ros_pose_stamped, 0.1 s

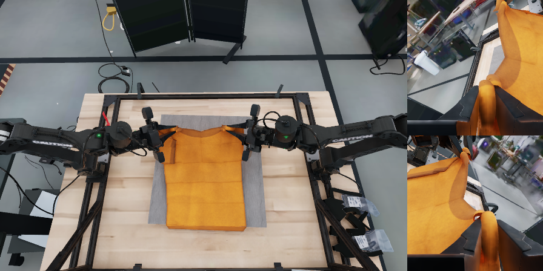R 76 -74 250, 34 91 -23, 80 -15 57, 12. L 79 120 244, 43 -86 -27, -78 -20 -59, 12. Camera -258 13 926, 42 0 -91, -1 -100 -1
right_pose: {position: {x: 0.0761, y: -0.0738, z: 0.2504}, orientation: {x: -0.473, y: -0.625, z: -0.595, w: 0.180}}
right_gripper: {position: 0.0117}
left_pose: {position: {x: 0.0795, y: 0.1197, z: 0.2435}, orientation: {x: 0.505, y: -0.617, z: 0.588, w: 0.136}}
left_gripper: {position: 0.0118}

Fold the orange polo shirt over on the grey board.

right_pose: {position: {x: 0.0836, y: -0.0718, z: 0.2424}, orientation: {x: -0.479, y: -0.626, z: -0.588, w: 0.181}}
right_gripper: {position: 0.0000}
left_pose: {position: {x: 0.0872, y: 0.1219, z: 0.2356}, orientation: {x: 0.512, y: -0.615, z: 0.584, w: 0.138}}
left_gripper: {position: 0.0000}
